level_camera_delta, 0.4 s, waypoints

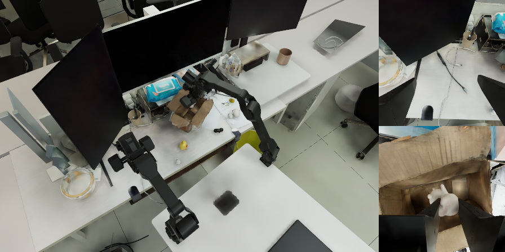R 20 1051 913, -23 93 30, 75 -3 66, 19. L -262 930 527, -45 66 60, 80 -2 61, 85. Camera 1230, 0 82 57, 100 0 0

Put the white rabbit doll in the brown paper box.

R504540504496488488493 L500500500
